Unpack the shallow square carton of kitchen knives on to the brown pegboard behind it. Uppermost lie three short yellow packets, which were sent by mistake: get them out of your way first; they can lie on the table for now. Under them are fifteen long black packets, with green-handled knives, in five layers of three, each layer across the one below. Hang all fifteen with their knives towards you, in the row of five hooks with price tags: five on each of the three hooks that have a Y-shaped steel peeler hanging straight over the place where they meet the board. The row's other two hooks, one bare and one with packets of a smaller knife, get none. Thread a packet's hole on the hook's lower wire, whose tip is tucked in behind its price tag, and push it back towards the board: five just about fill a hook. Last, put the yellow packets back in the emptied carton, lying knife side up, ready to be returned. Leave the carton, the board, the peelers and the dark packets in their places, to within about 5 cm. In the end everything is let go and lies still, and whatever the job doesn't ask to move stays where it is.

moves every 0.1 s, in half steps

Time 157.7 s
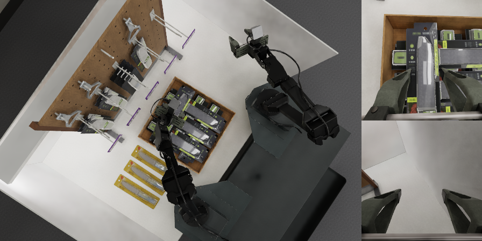C587 R561792356458556572411491456069 L495839280532584543586494449054

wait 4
L503516498
L506530498
L508540497
L508540497
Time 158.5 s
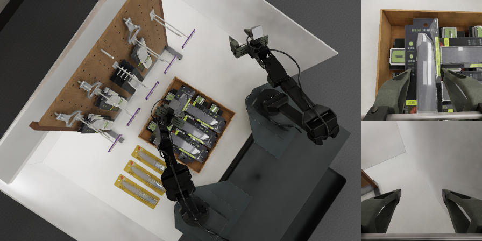C587 R561792356458556572411491456069 L496844280532584544586494449054

L508534497
L509528496
L509518496
L509512496
